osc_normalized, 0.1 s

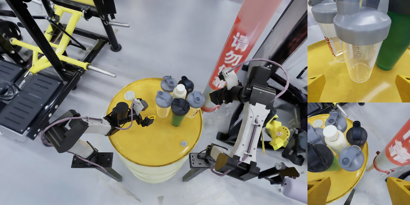R 234 -302 324, 59 36 -72, 51 -86 -1, 73. L 243 10 124, 47 -84 -29, -87 -49 2, 93. Camera -199 -17 986, 49 0 -87, 0 -100 0

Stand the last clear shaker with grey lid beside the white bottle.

[0.000, 0.000, 0.000, 0.000, 0.000, 0.000, -0.57, -0.010, 0.022, 0.080, 0.054, 0.027, 0.012, -1.00]
